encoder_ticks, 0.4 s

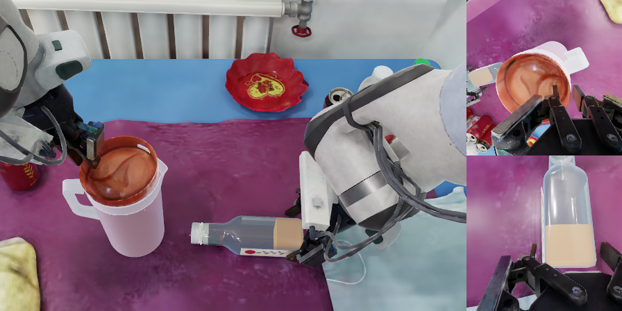R joints 6 14 6 -148 72 150 38, 404 -156 30, 3 52 -85, 100 -6 -1, 88. L joints -9 -13 -1 -142 -19 131 24, 444 185 229, 0 -24 -97, 36 91 -22, 27. Camera 4 -3 849, 58 -5 -81, -3 -100 4
2114,2202,2114,365,2863,3759,2484,88,1947,1905,2041,433,1833,3536,2323,27

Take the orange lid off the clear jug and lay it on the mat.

2114,2202,2114,365,2863,3759,2484,88,1948,1921,2048,437,1836,3541,2331,28
